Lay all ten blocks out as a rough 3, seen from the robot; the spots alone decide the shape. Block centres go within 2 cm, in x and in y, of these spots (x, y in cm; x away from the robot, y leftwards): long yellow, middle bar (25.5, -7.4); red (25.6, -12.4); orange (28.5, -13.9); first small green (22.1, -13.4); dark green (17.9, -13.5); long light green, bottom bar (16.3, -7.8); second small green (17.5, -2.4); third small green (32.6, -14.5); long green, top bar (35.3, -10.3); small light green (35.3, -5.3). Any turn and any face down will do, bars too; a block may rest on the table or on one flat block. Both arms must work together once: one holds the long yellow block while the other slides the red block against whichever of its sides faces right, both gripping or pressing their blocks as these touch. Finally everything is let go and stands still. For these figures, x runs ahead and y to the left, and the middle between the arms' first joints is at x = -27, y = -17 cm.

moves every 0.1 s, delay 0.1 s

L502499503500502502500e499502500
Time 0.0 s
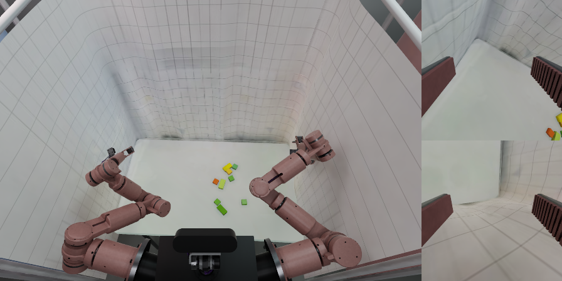C556 R593753402498583555502445583082e538700333 L387754404499567574588466532081e427749338

L509496512502507506500e498506498
L522494524503514512500e496512495
L538497533503520517500e493518493
L558503536504527521500e491523490
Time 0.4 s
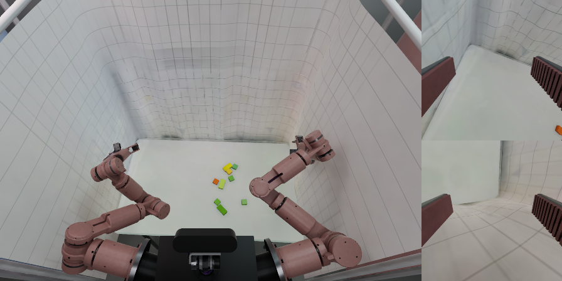C556 R593753402498583555502445583082e538700333 L395752412502565576596478516081e425752337

L579515531503533522500e490526487
L599532519501537520500e489527485
L613550501498540518500e489527482
L620568477496541515500e489527479
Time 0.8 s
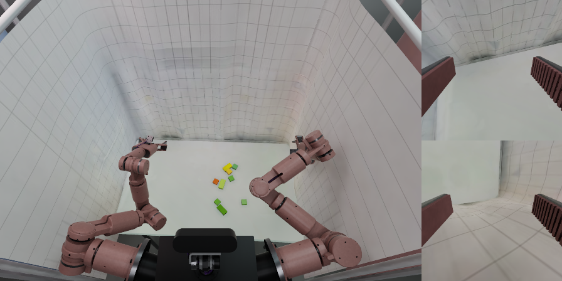C556 R593753402498583555502445583082e538700333 L432760423522565573593508465081e421762332

L618581453493540511500e489527477
L607588430490538509500e490524476
L591586415488534506500e491520477
L572578410488529504500e492517478
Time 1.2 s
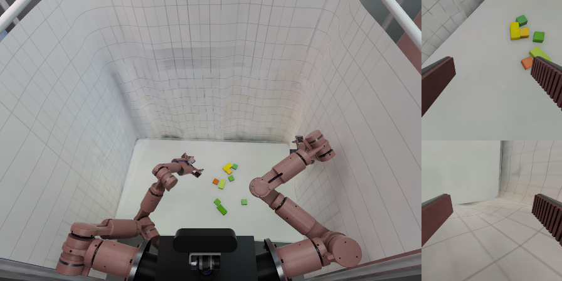C556 R593753402498583555502445583082e538700333 L481794401546577544556513418081e417772323

L552563416489524502500e494514481
L534545432491517501500e496510485
L517525459494509501500e498505491
L506509485498503500500e500502497
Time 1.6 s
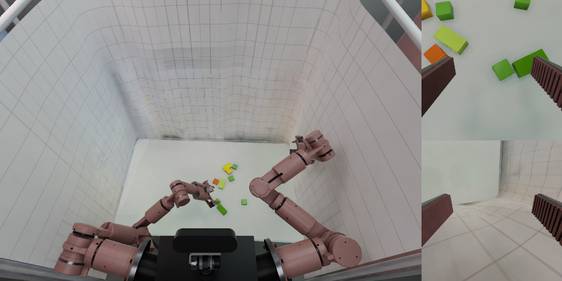C556 R593753402498583555502445583082e538700333 L501818369553583516527501404081e414777316

L502500499
hold
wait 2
L501504501e500500499
L502514501e498502497
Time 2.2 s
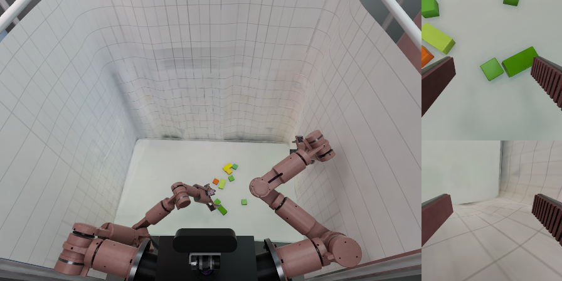C556 R593753402498583555502445583082e538700333 L502820367554583514526500403081e414778315

L502517500e497502497
L500509500e499501499
hold
hold
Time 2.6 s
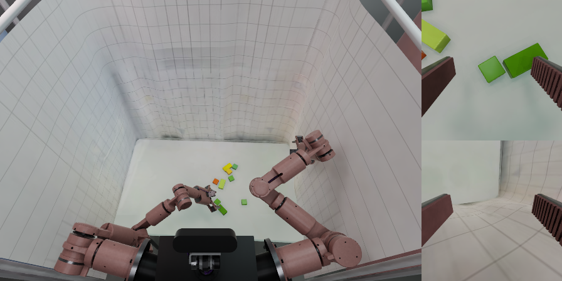C556 R593753402498583555502445583082e538700333 L503824367554583514525500403081e413778314

hold
hold
L500501500500500500460
L500502500500500500460
L500502500500500500460e490500510
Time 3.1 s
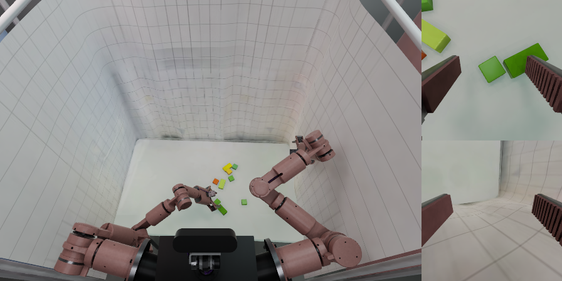C556 R593753402498583555502445583082e538700333 L503824367554583514526500403052e412778315

L500502500500500500460e488499513
L499502501500500501469
L500502500500500500483
L500501500
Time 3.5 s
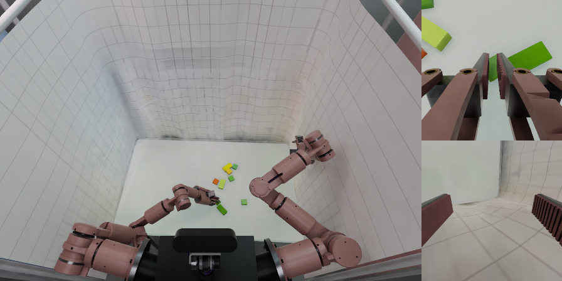C556 R593753402498583555502445583082e538700333 L502825368554583515526500403003e410778318

L500502500e492499509
L500503500e491498511
L499503501
L500503500
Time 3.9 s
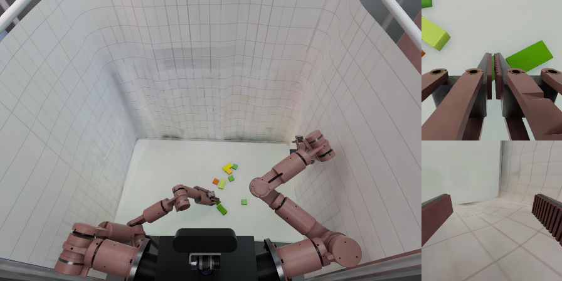C556 R593753402498583555502445583082e538700333 L502826367554583515526500403003e408778319

L500503500
L500502500
L500502500e495499506
L500503500e494499507
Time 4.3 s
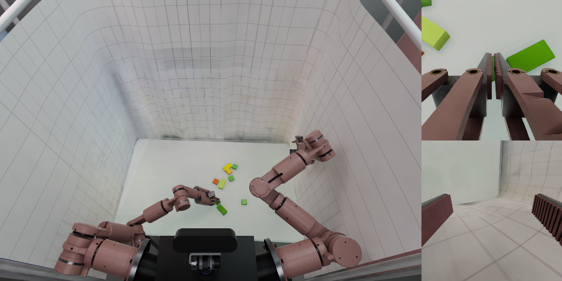C556 R593753402498583555502445583082e538700333 L503827368554583515526500403003e407778320

L499503500
L500500500
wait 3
L496500501
L491500504
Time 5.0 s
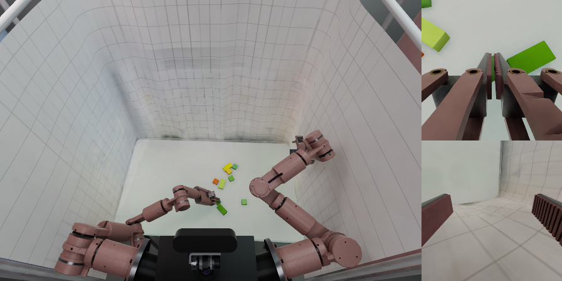C556 R593753402498583555502445583082e538700333 L502827368554583515526501403003e405778321

L490501504
L490501504
L493500503
L494500503
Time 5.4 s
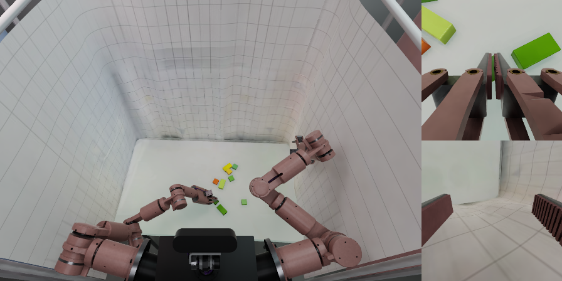C556 R593753402498583555502445583082e538700333 L499827369554583515526500403003e403779322

L493501503
L493501503
L496501501
L498488500
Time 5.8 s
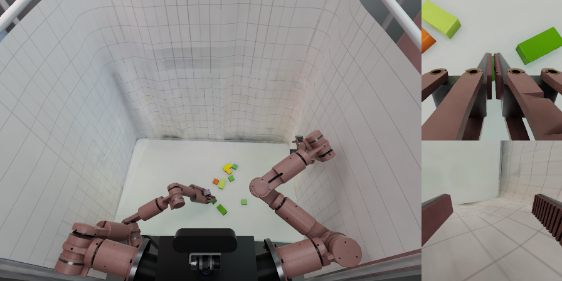C556 R593753402498583555502445583082e538700333 L497827370554583515526500403003e401779322

L499475500
L501482501
L502495501
hold
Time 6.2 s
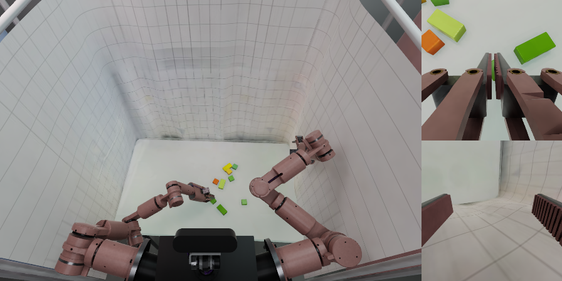C556 R593753402498583555502445583082e538700333 L495821370554583515526501403003e402778324

hold
hold
L504500500e501499501
L516501499500502498500e505497504
L532501497500504496500e511493506
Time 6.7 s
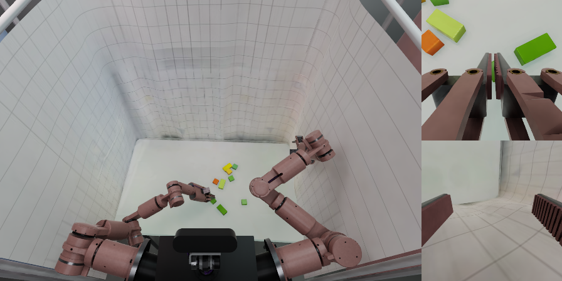C556 R593753402498583555502445583082e538700333 L497822370554583515526500403003e403777324

L543502495500505495500e517489509
L550502494501505495500e521486511
L552502495501505495500e523483512
L550501495501505495500e524481512
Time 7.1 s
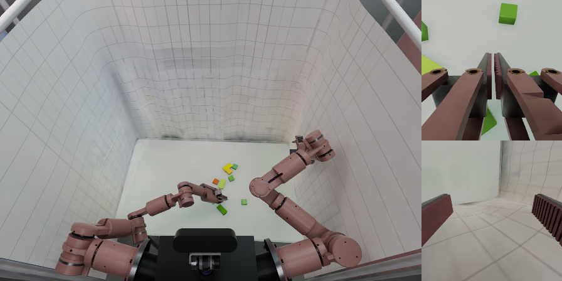C556 R593753402498583555502445583082e538700333 L519823368562578510518499402003e411771329

L546501497501504495500e523481510
L540501499502503496500e521482508
L531500500502502497500e518484506
L522500501502501497500e513488505
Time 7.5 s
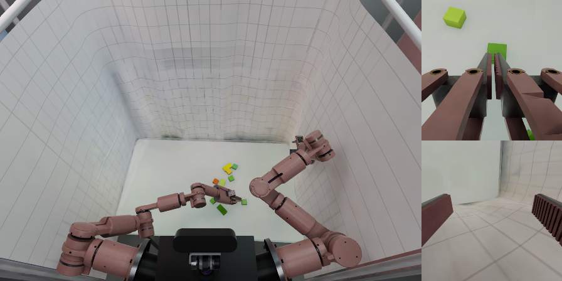C556 R593753402498583555502445583082e538700333 L536824367567573509513500401003e419765332

L513500501e507493503
L504500500e504497501
hold
hold
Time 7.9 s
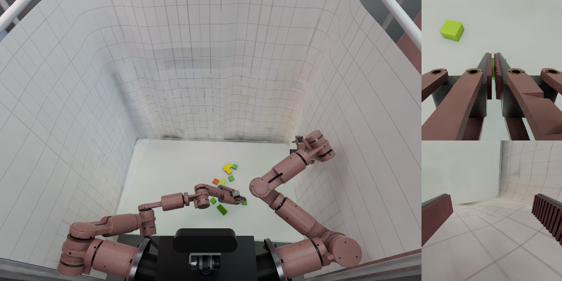C556 R593753402498583555502445583082e538700333 L539824368568572510513501401003e422762333

hold
hold
L501501500500500500540
L500502500500500500540
L500502500500500500535
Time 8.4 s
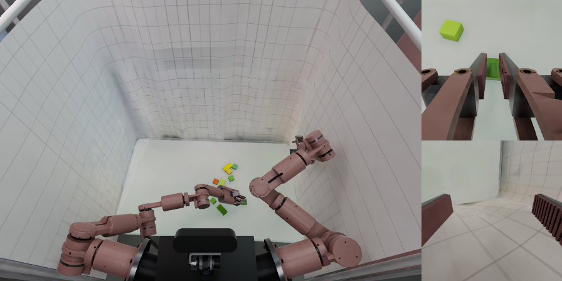C556 R593753402498583555502445583082e538700333 L539824368568572510513501401024e422762333

L500502500500500500516
L500503500500500500506
L500502500
L500502500
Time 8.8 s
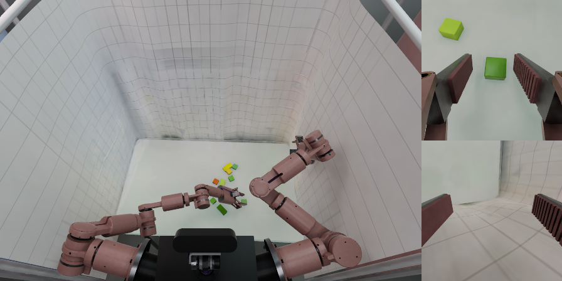C556 R593753402498583555502445583082e538700333 L539825368568572510514501401048e422762333

L500502500
L500503500
L501503500
L501502500
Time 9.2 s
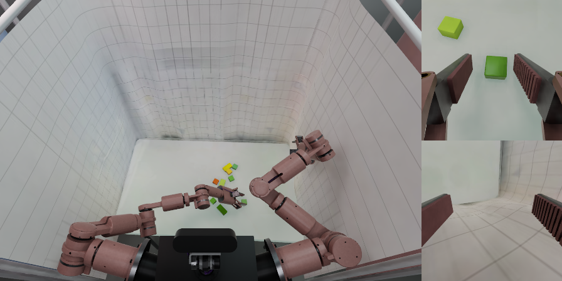C556 R593753402498583555502445583082e538700333 L539826368568572510513501401048e422762333

L500502499
L500503499
L500503500
L500503500
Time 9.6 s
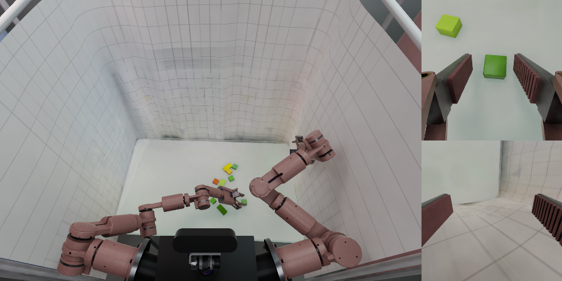C556 R593753402498583555502445583082e538700333 L539827368568572510514501401048e422763332

L500502500
L500502500
L500503500
L500503500
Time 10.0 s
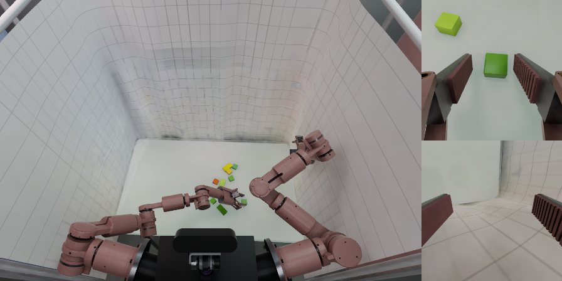C556 R593753402498583555502445583082e538700333 L539828368568572510513501401048e422763332

L500503500
L501502499
L500502500
L500503500
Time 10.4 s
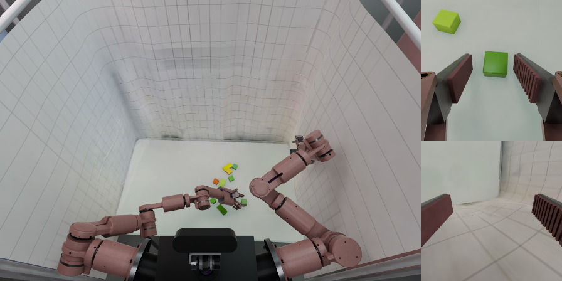C556 R593753402498583555502445583082e538700333 L539829368568572510513501401048e423763332

L500503500
L500503500
hold
hold
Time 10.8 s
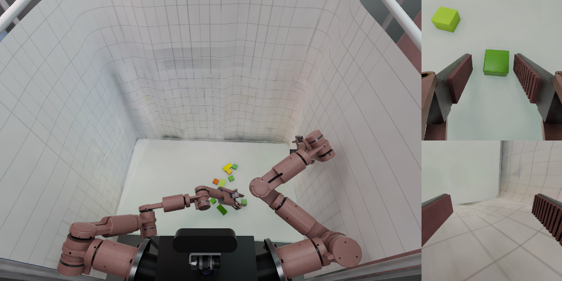C556 R593753402498583555502445583082e538700333 L539830368568572510513501401048e423763332

hold
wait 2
L500500500500500500468
L500500500500500500468
L500500500500500500478
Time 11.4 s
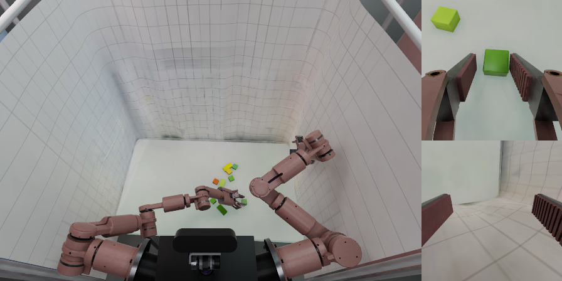C556 R593753402498583555502445583082e538700333 L539830368568572510513501401024e423763332

L500500500500500500493
L500485500
L500471500
L488467517500492500491
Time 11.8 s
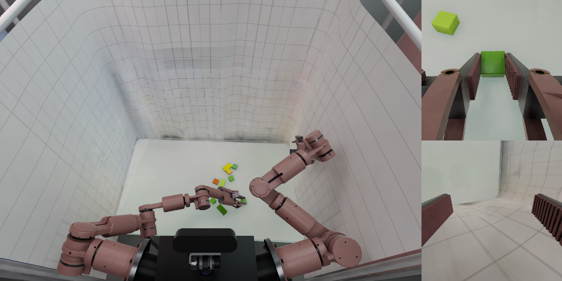C556 R593753402498583555502445583082e538700333 L539824367569572509513500401027e421763333

L474469533500484500491
L469470538500481500491
L469469537500481500490
L483482521501490499490
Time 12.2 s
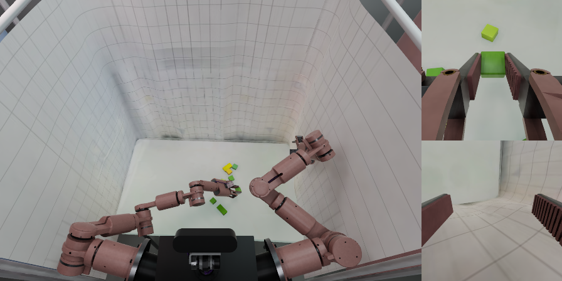C556 R593753402498583555502445583082e538700333 L527810382563573527539500408027e417765334

L496496505
hold
hold
hold
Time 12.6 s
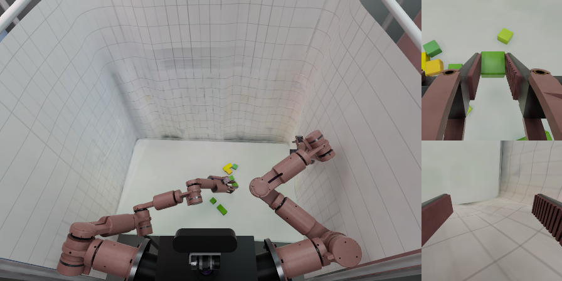C556 R593753402498583555502445583082e538700333 L526809383563572528541500409027e416766334

L496502510500496500490e501499500
L483508536499487501490e500499501
L466516563499478501490e499499502
L451522579500472500490e497500501
L439526581500469500490e497500501
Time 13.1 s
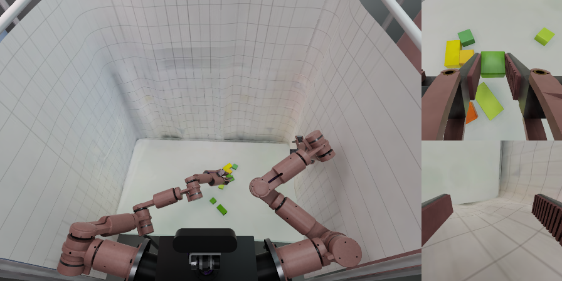C556 R593753402498583555502445583082e538700333 L515814402554573542561500421027e415765334

L434528572500470500490e497499501
L438526556501475500490e497500501
L449522538501481500490e498500500
L469514521500489500490e500499500
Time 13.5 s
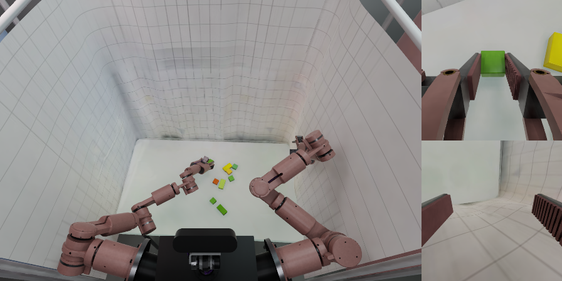C556 R593753402498583555502445583082e538700333 L490825430533572561588500452027e414765334

L489506507499496500490e501498501
L498500502
hold
hold
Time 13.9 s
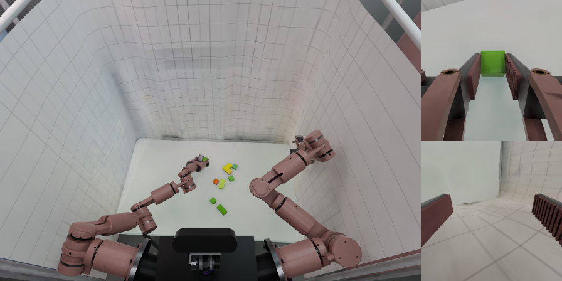C556 R593753402498583555502445583082e538700333 L484828434529572563591500458027e414765335

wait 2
L500502500e500501499
L500506499e500501498
L500507498e500501499
L500504499e500501499
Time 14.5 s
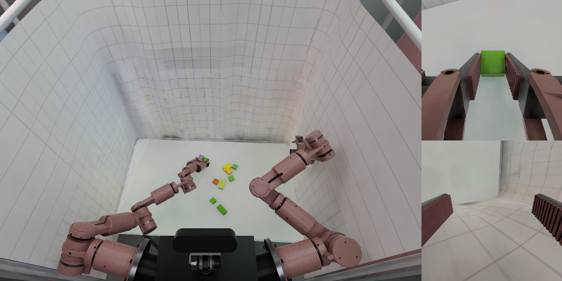C556 R593753402498583555502445583082e538700333 L484829433529572563591500458027e414765334

hold
hold
hold
hold
L500499500500500500521
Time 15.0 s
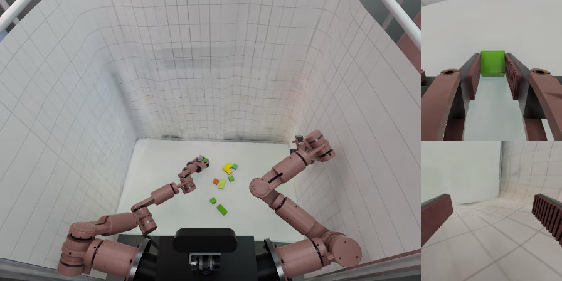C556 R593753402498583555502445583082e538700333 L484830433529572563591500458027e414765334

L500499500500500500521
L500500500500500500516
hold
L500486500
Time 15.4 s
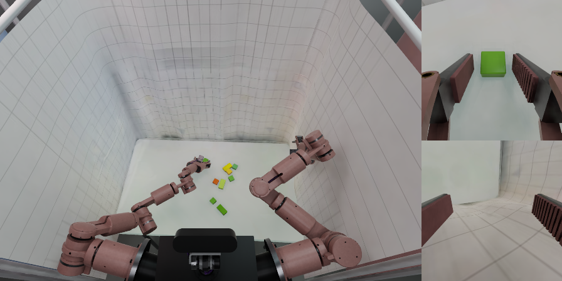C556 R593753402498583555502445583082e538700333 L484830433529572563591500458045e414765334

L500472500
L504468480497507503500e488500507
L508469459493514505500e485500509
L506482473496509503500
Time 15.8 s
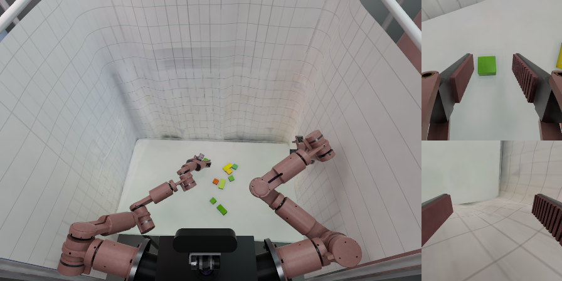C556 R593753402498583555502445583082e538700333 L486817425532577555586501449045e412765336

L502495495
hold
hold
hold
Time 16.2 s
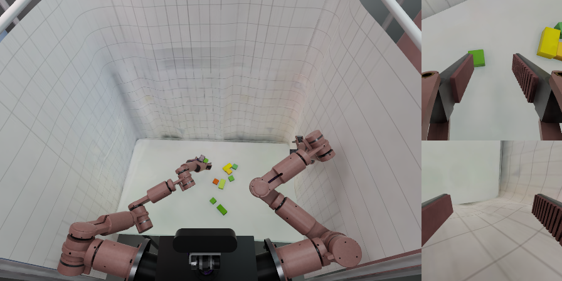C556 R593753402498583555502445583082e538700333 L486816423533577554585501447045e410766336

hold
L503505487499502501500e500505495
L512517455497506504500e503516480
L519526419496511506500e506527462
L523523396495512505500e507532448
L519514394493510503500e508527444
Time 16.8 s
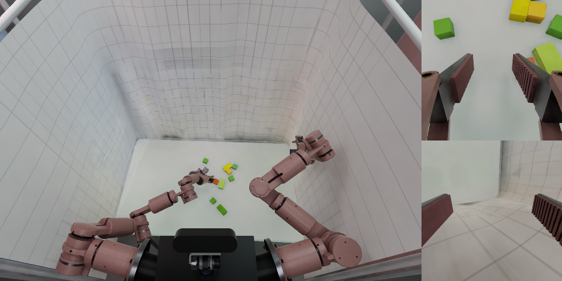C556 R593753402498583555502445583082e538700333 L492824394533582546577505437045e412774324

L514503411493508500500e508519450
L507499444495504499500e505511467
L502500478e502504487
L501500496
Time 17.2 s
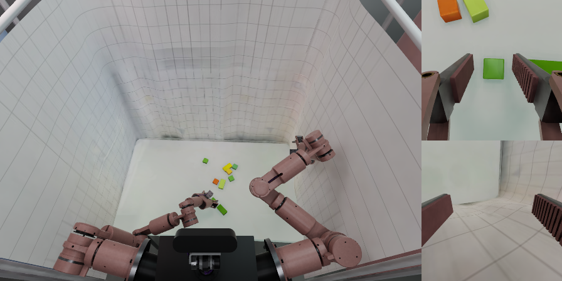C556 R593753402498583555502445583082e538700333 L496824369536585538572501431045e414780309

hold
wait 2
L499506500500501500500e496502498
L497518499500503500500e490505496
L497520499e489505496
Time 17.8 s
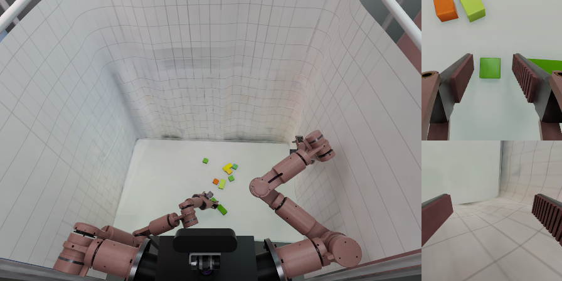C556 R593753402498583555502445583082e538700333 L497826369537585538572500430045e414780308

L497511499e495503498
L499502500
hold
hold
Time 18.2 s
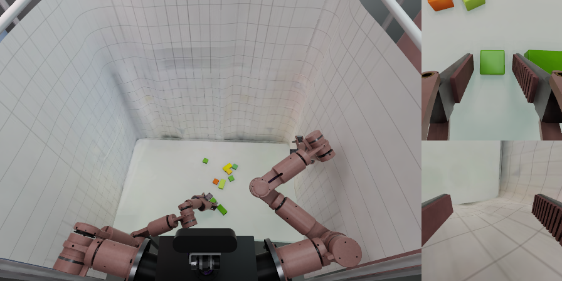C556 R593753402498583555502445583082e538700333 L496830369537585537571500429045e412782308

hold
L500500500500500500471
L500500500500500500471
L500500500500500500481
L500500500500500500491
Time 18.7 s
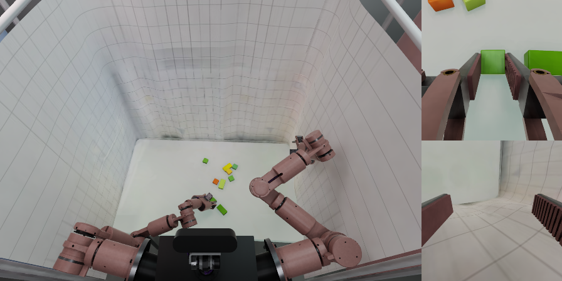C556 R593753402498583555502445583082e538700333 L496830369537585537571500429027e413781308

L500481500500500500491
L500463500500500500491
L502474500
L502493500e499499506
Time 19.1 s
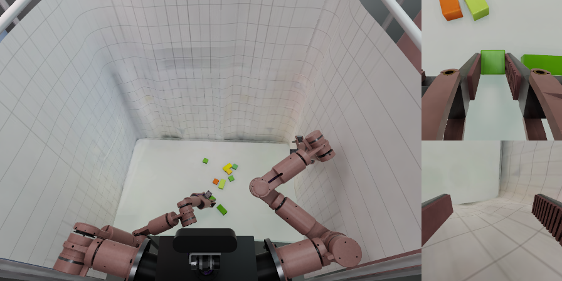C556 R593753402498583555502445583082e538700333 L495820369537585538571500430027e414780309

Le496500505
hold
hold
hold
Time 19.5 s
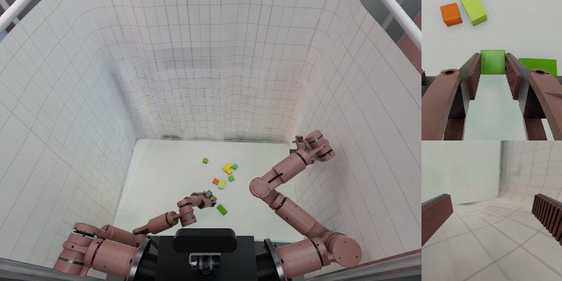C556 R593753402498583555502445583082e538700333 L495821369537585537571500429027e414780310

L490502510500494500490e497501500
L461508534499479500490e493503498
L428514554499464500490e489505495
L408516557500458500490e487506493
L409514545501461501490e488505493
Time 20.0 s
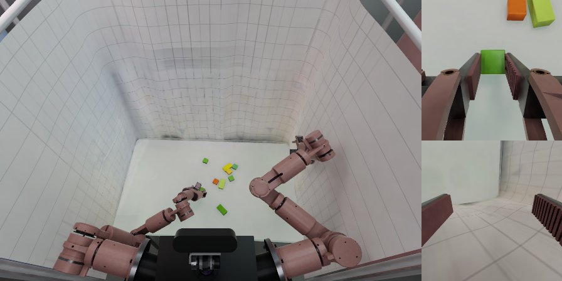C556 R593753402498583555502445583082e538700333 L469825388517585550595499468027e411781309

L436509525501474501490e493503496
L474503509500490500490e497501498
L495501502
hold
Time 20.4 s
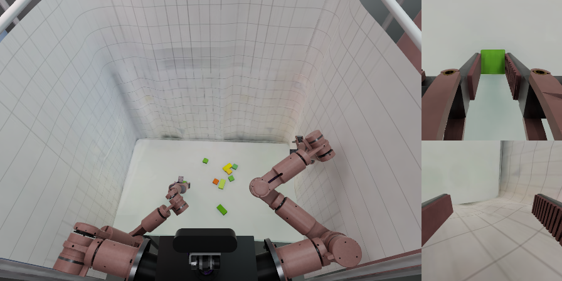C556 R593753402498583555502445583082e538700333 L453828394504585553600501491027e408783307

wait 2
L500502500e499500499
L500506500e498501499
L500506500e498501499
L500503500e499500499
